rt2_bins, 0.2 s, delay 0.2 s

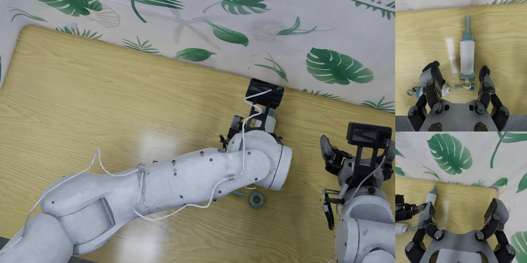R 461 -257 189, 81 9 -58, 13 -99 2, 120. L 443 -74 93, 37 -1 -93, -4 -100 -1, 84. Camera 225 -2 1170, 18 5 -98, 25 -97 0

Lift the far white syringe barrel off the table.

0 128 128 128 128 128 128 0 129 129 128 128 128 128 76
